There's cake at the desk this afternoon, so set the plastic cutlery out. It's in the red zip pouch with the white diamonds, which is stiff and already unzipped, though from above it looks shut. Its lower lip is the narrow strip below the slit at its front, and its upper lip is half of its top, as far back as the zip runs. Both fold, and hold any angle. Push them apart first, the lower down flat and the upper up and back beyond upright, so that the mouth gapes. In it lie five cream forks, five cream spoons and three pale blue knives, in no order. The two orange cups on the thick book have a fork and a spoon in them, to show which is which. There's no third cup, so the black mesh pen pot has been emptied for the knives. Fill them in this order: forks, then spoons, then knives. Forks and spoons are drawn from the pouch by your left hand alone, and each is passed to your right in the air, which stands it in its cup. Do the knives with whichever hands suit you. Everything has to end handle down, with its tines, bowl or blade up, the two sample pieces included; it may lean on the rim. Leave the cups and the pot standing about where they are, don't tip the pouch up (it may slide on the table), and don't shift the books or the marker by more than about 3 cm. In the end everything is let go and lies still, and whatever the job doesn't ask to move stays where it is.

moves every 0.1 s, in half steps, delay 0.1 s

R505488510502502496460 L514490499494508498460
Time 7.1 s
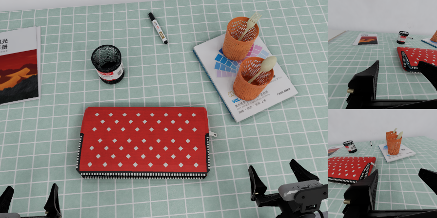C567 R562664284480540590598510517100 L422663273496535594600496506100

R509474519505504492460 L528482498488516495460
R507454535511504489469 L557500490485534491460
R504436548519502485489 L580524482481548486460
R495424564525498484500 L600528484483558487460
R486418573528492480500 L611520489487562485465
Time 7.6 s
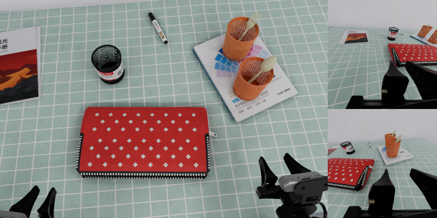C567 R562659289483539590599506515055 L432664272516542589599492486027

R472420576530488480500 L630498506497564484481
R460424577530482480500 L645476522506564478500
R458438569527484484500 L618516531498544500500
R459448563525484486500 L584564535488524521500
R466458551521488488500 L534584529485506535500
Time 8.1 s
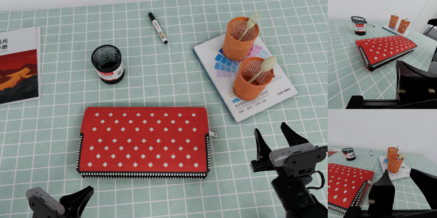C567 R557648303480528594597493523055 L457668272554547569583483447000

R468464546519490489500 L502578522489496537500
R475472536517492491500 L489554517494492530500
R480476528515496493500 L487536515496490522500
R489480517510498497500 L493514513501494512500
R493484509508500497500 L499502512502496504500
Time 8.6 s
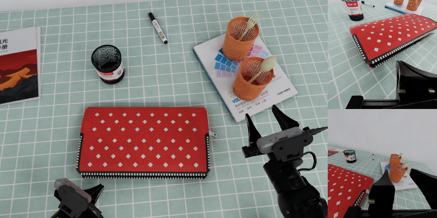C567 R553645311476522595595485528055 L458682275542564564585497448000

R498486506 L503496510
R498488506 L503494508
R498488506 L506494506
R498488506 L504494506
R498490504 L504496506
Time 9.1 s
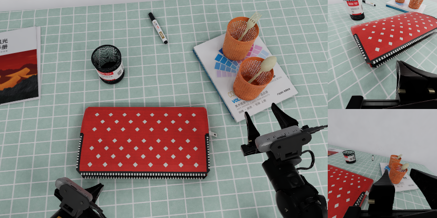C567 R552644311477521595595484527055 L458683275541565565586498448000

R500494502 L502498504
hold
hold
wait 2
L501504512
L502510526502500502500
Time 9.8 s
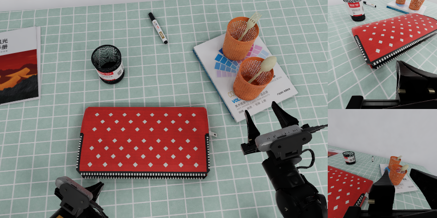C567 R552643312476519595595483527055 L458682276540564565586498449000

L501514534
L503516534
L502526524
L503532516
L501534510
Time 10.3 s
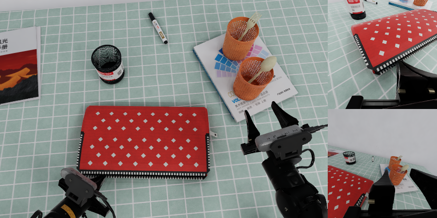C567 R552643312476519595595483527055 L458687282539565565586500449000

L498534504
L496522498
L496512496
L496486498
L494466502498502500500
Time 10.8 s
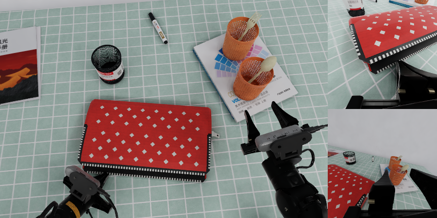C567 R552643312476519595595483527055 L459691284540564566586499449000

L494446506
L495434508
L495424510494502506500
L493418509491500507500
L494406526489496507500
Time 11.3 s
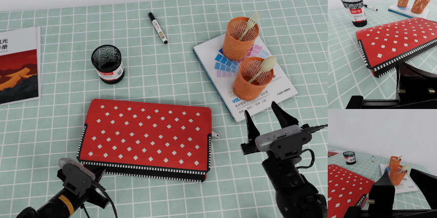C567 R552643312476519595595483527055 L459678286540565565585499448000

L493400540487492509500
L493406564487488509500
L492418580487484509500
L492446600485482509500
L491470610483480509500
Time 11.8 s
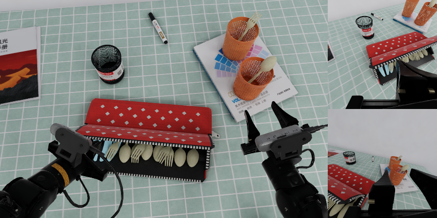C567 R552643312476519595595483527055 L459659300533570563589499455000

L491502614485482509500
L491524612487484507500
L491542592492488505500
L492548574494492504500
L494540550498494502500
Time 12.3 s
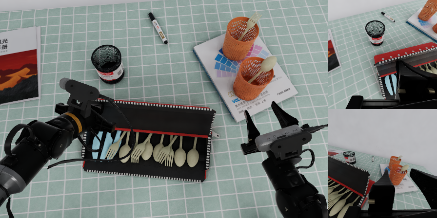C567 R552643312476519595595483527055 L459661323523577560594499465000

L495528536
L491490507
L487458485
L445454462496498506526
L402462446489496511526
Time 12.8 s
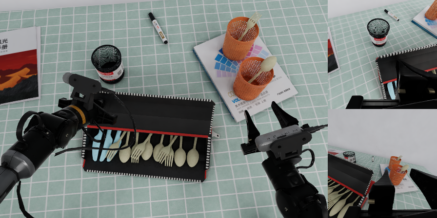C567 R552643312476519595595483527055 L457663327521577560595500468004

L367486433483494513517
L354508422477492512500
L356518414477492506500
L365518411480492502500
L390512419488494499500
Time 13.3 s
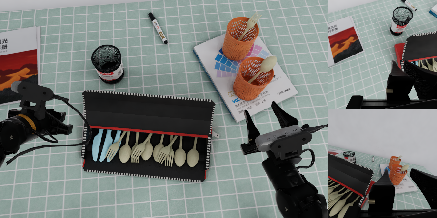C567 R552643312476519595595483527055 L429660316511583554597504475025

L412508427492496495500
L442506445496498496500
L465504457498500496500
L488504471
L504502480
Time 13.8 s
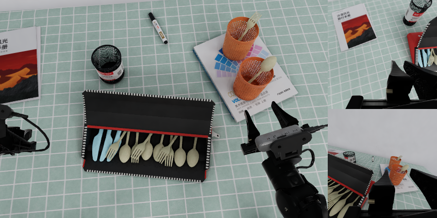C567 R552643312476519595595483527055 L412661306508585552598502480025

L509504485
L509504485
L509502485
L509502487
L509502489
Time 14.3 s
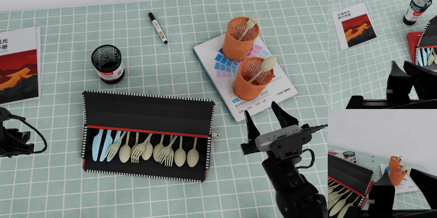C567 R552643312476519595595483527055 L412661304509585552598502480025

L507502492
L502502496
hold
hold
hold
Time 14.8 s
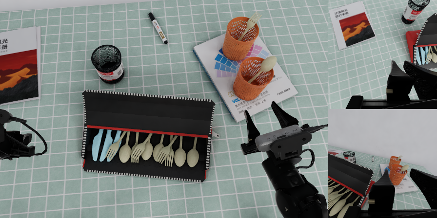C567 R552643312476519595595483527055 L412661303510585551598501479025

L524508500492502499500
L550516498484504501500
L594526497473508506500
L622532500469512512500
L640532505477514516500
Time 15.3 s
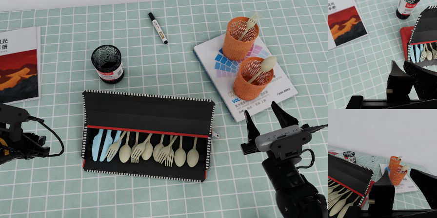C567 R552643312476519595595483527055 L423664302512590542597499475025

L646530508488514521500
L652524510503514518493
L655518514513514515493
L659512515521514508500
L665508513524516502500
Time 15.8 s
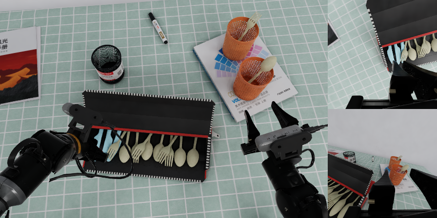C567 R552643312476519595595483527055 L454671301505594534592509462019

L668506503524516496500
L671506494525518492500
L668506483521518488500
L664508477519520487500
L625528496513516489500
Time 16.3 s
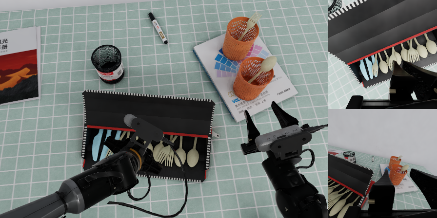C567 R552643312476519595595483527055 L486674298510589545587514453019

L589548519509510491500
L552548528507506492500
L534538531504504494500
L524516522504502494500
L521504516504502494500
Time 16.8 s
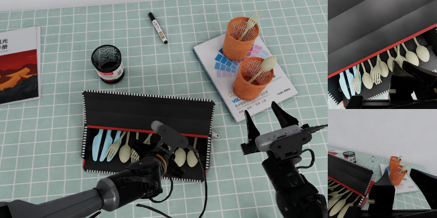C567 R552643312476519595595483527055 L498683300514587547585514449019

L517496509504502494500
L517494509504502496500
L515496507
L515496507
L514496505
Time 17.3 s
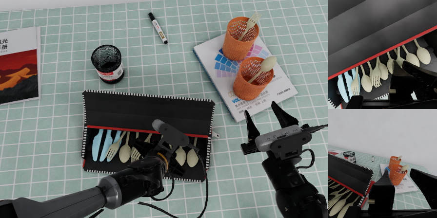C567 R552643312476519595595483527055 L499683301515586548585514449019

L510498503
L506498500
L504500498
hold
hold
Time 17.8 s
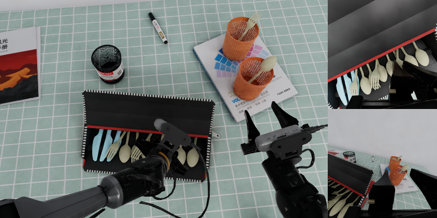C567 R552643312476519595595483527055 L501683301516586549585514449019

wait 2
R496500496502498498500 L507506509
R494500494502496496500 L517512517500502498500
R491500489504494494500 L520520524
R489502487505492492500 L518524529
R489504485505492490500 L510522525
R487504485505492490500 L504518520
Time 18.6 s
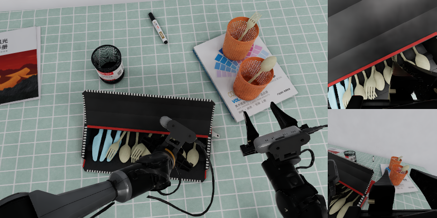C567 R551643311475519595594481529055 L505686304517586548585512448019

R483502483507490491500 L499514514
R479498480509488489500 L497512512
R478498478511486489500 L497506510
R474496476513484487500 L497502508
R472496476513484485500 L496500506500500500487
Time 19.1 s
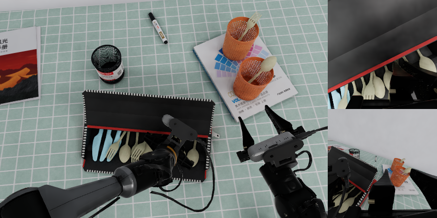C567 R548644309469517594590474535055 L506689306517586548584513447019

R472496476513484485500 L496500506500500500487
R472498478513484487500 L494500506500500500495
R474498478513486489500 L496500504
R470498478515484489500 L492492497494500506500
R468498479515484487500 L491484491485500511500
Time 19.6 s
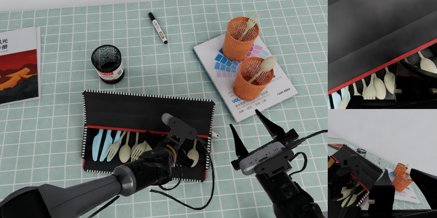C567 R542643305460512591583463542055 L505689307518586549584512447007

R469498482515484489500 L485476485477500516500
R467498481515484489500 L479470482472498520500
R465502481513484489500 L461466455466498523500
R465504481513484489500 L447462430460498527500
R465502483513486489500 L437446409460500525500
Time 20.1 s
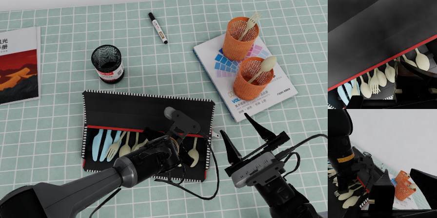C567 R536641302451505587575453546055 L503684304508593535582513445004

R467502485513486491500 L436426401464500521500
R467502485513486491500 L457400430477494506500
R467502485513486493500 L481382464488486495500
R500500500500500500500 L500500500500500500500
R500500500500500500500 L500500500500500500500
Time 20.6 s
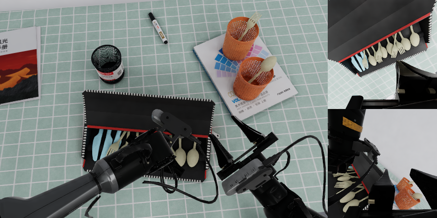C567 R530640300443500582569445548055 L494668292500598519584510446001

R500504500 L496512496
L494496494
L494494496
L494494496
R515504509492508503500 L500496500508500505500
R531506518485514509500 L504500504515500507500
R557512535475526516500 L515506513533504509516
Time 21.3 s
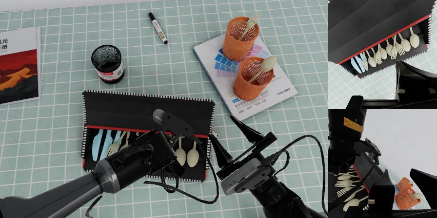C567 R531641301444502583569446548055 L495670293500598521583512445001

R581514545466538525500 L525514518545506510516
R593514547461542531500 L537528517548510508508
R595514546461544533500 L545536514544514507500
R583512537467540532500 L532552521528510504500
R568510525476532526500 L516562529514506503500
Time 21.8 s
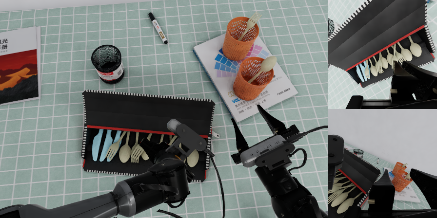C567 R546643309466514593588469537055 L501673296497588548578532447016

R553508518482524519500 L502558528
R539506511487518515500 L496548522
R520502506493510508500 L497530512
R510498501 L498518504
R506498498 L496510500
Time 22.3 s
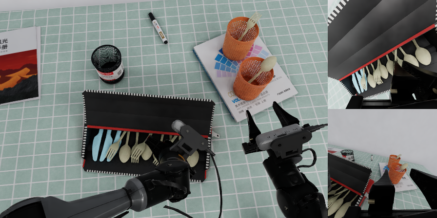C567 R553645312478521595595483526055 L502681301497586551577534446016

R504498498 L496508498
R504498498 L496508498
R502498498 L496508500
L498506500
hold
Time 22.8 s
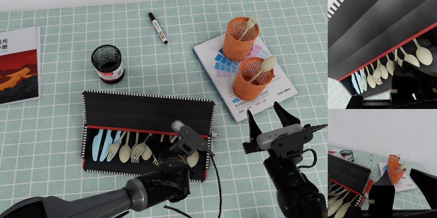C567 R554644312479521595595483525055 L502682301497586551577535446016

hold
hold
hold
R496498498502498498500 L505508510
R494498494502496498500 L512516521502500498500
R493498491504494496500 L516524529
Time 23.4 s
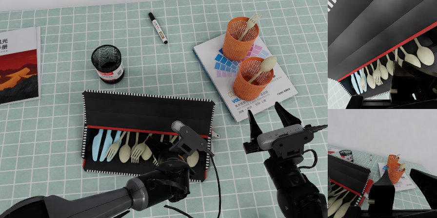C567 R554644312479521596595483524055 L502683301496586551577535446016

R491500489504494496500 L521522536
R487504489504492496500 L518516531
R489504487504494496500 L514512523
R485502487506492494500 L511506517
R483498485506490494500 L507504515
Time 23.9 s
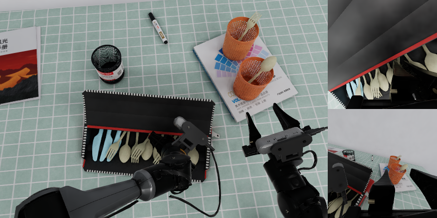C567 R553644311476519595594480528055 L504689306496586551577535446016

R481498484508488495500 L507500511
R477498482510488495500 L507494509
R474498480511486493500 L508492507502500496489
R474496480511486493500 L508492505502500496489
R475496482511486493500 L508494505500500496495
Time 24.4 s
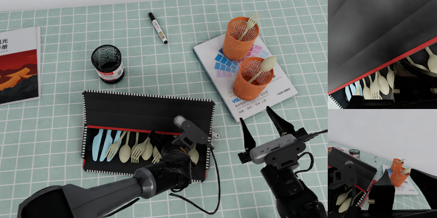C567 R549643308469516594590474534055 L504690307497586552577535447009

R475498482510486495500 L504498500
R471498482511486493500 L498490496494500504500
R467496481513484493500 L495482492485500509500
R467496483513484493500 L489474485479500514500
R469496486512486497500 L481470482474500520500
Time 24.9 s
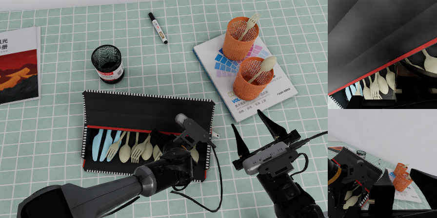C567 R543642305460511591585468541055 L505688307497587549577533445007

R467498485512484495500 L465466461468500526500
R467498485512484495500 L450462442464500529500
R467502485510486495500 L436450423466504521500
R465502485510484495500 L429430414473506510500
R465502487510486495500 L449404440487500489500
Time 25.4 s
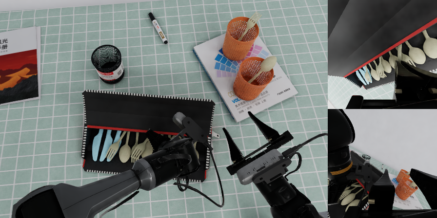C567 R537640302451503587580462546055 L497681298484594530571532438007

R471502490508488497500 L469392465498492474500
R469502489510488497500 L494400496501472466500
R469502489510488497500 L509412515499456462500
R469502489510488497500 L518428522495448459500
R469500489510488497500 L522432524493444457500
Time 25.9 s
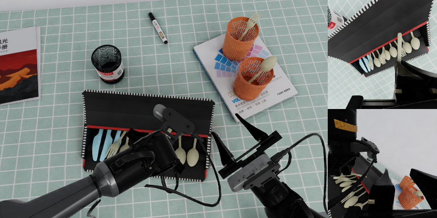C567 R531639301444498583575456550055 L494663296498596527584516449007

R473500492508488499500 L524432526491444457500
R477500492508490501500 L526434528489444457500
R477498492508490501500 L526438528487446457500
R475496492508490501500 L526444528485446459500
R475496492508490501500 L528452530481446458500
